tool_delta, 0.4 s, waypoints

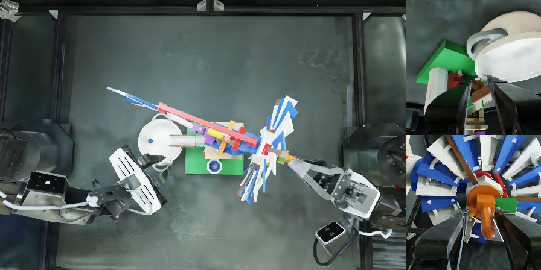R 146 430 -7, -92 0 39, -7 -99 -15, 29. L -103 605 -13, 39 86 31, -60 -2 80, 18. Camera 694, -2 100 9, 100 2 0

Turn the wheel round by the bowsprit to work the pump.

R499506502499499503471 L501500500500500500501
